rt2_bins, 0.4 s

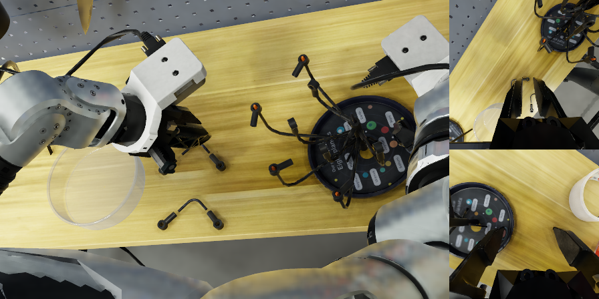R 332 -161 16, 42 24 -87, 59 -80 7, 82. L 272 80 93, 33 -29 -90, -71 -70 -4, 17. Camera -15 -215 697, 37 37 -85, 15 -93 -33

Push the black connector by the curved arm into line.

0 128 128 128 128 128 128 0 128 152 116 155 157 139 198
